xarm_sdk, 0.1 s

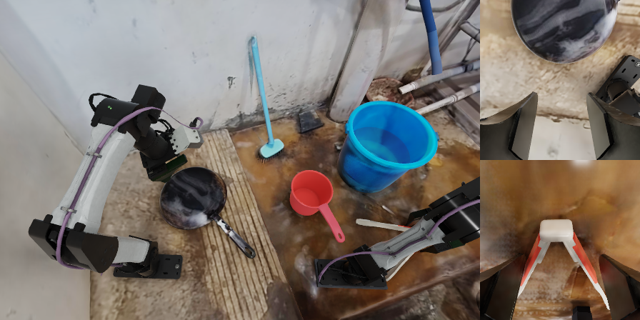R 131 -575 -11, 0 -7 -100, -96 -27 2, 84. L 206 251 253, 16 -28 -95, -91 -42 -4, 57. Camera -165 46 877, 55 0 -84, 3 -100 2
right.set_servo_cartesian([131.0, -575.3, -11.3, 178.9, -3.9, -74.5])
right.set_gripper_position(823)
left.set_servo_cartesian([205.6, 251.0, 253.5, -177.9, -18.7, -66.0])
left.set_gripper_position(555)

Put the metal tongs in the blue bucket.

right.set_servo_cartesian([132.8, -565.4, -18.6, 180.4, -2.6, -74.0])
right.set_gripper_position(413)
left.set_servo_cartesian([205.5, 251.0, 253.3, -177.9, -18.7, -66.0])
left.set_gripper_position(553)
